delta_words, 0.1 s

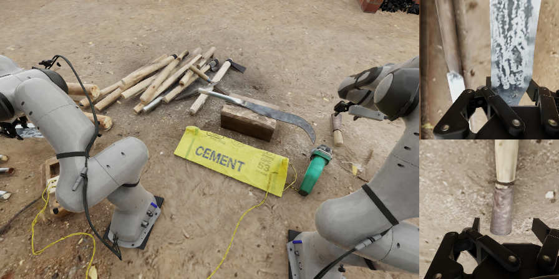R 721 756 700, 8 98 18, -94 1 33, 88. L -942 793 607, 1 100 -3, -3 -3 -100, 59. Camera 844, 1 81 59, 100 -1 0

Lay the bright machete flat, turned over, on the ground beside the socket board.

R left 1 down 15 away 8 ccw 2 tipright 2 open 1 L left 3 down 3 away 11 tipaway 2 cw 3 close 41
